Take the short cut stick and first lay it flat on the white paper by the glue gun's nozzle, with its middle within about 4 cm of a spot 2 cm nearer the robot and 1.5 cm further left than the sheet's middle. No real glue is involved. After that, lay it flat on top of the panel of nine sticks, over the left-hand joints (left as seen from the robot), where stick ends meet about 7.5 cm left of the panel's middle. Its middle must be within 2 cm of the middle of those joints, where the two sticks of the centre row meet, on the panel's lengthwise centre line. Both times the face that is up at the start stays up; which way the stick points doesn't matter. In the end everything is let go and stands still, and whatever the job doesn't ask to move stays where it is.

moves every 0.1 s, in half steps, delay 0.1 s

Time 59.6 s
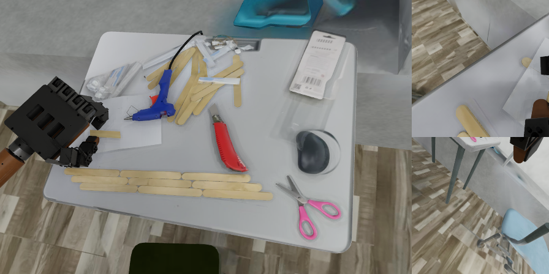C564 R572653209518561577403499524150e553646119 L390677338495599514512487598017e294605263

hold
hold
hold
hold
L502500500500500502512
L502500500500500502512
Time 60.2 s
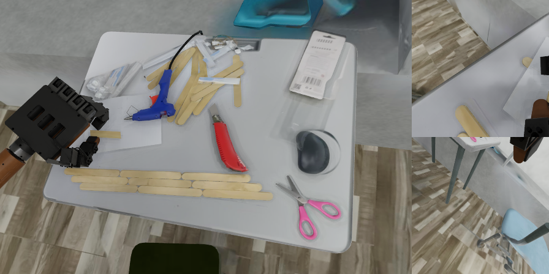C564 R572653209518561577403499524150e553646119 L390678338495599514512487598021e295605263

hold
hold
hold
hold
hold
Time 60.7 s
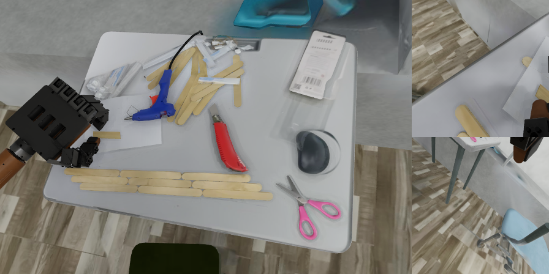C564 R572653209518561577403499524150e553646119 L390678338494599514512487598029e295605263

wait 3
L500496500
L500490500
L498482500
L498476500
L509486502502496500484
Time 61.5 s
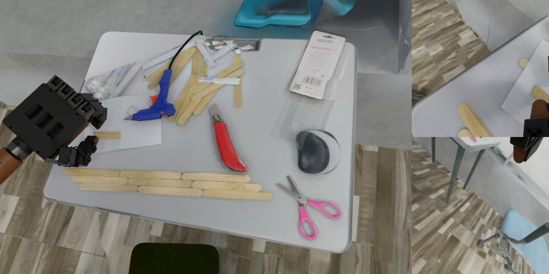C564 R572653209518561577403499524150e553646119 L390675338494599514512487598029e294605263

L519498502504494499484
L522504497504496499500
L518502500504496499500
L516502500504496499500
L516502500504496501500
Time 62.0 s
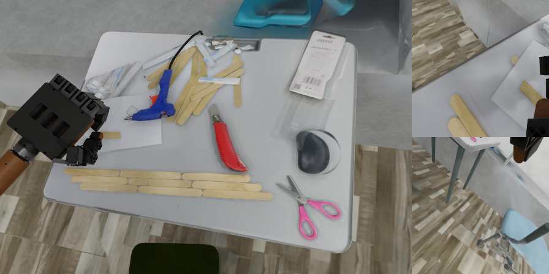C564 R572653209518561577403499524150e553646119 L395674339494598518508483598013e298608262

L512502499
L510502500502498500500
L510502500504496499500
L510502500
L510502500502498500500
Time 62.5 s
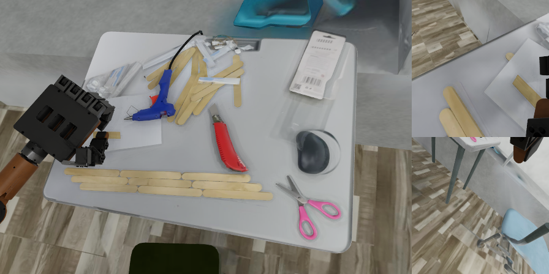C564 R572653209518561577403499524150e553646119 L398674339493598521505480598013e302611260

L508500500
L508500498
L506500501502498502500
L506500501e508512492
L506502499
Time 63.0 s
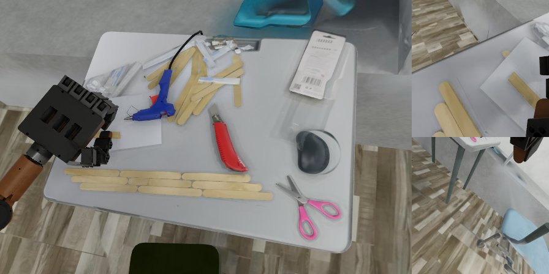C564 R572653209518561577403499524150e553646119 L400674339492597523504478597013e305612259

L504502501502498500500
L504500501
L504502499
L504502499
L506500499502498500500
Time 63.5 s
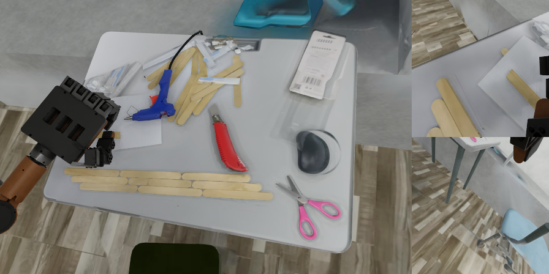C564 R572653209518561577403499524150e553646119 L401675339492597523503477597013e307613258

L504500501
L504502501
L504500501
L506500499502498500500
L504500499
